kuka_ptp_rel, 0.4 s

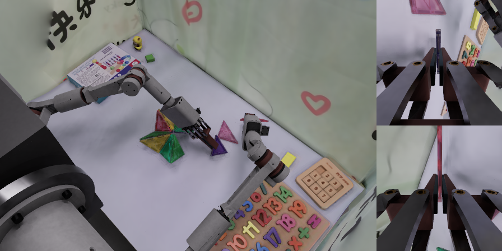R joints 111 -96 -88 -88 21 70 53, 592 -130 47, 60 42 -68, -56 -39 -73, 5. L joints -95 -101 138 -102 -16 71 -65, 447 -105 48, 21 -70 -68, 21 -65 73, 4. Camera 55 -378 892, 39 37 -84, 68 -73 -1

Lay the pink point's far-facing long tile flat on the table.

R: PTP_REL {A1 0.23, A2 0.26, A3 -0.04, A4 0.41, A5 0.41, A6 0.15, A7 -0.06}
R: GRIP(0.0)
L: PTP_REL {A1 -0.42, A2 0.66, A3 0.51, A4 0.03, A5 -0.23, A6 -0.31, A7 -0.57}
L: GRIP(0.0)
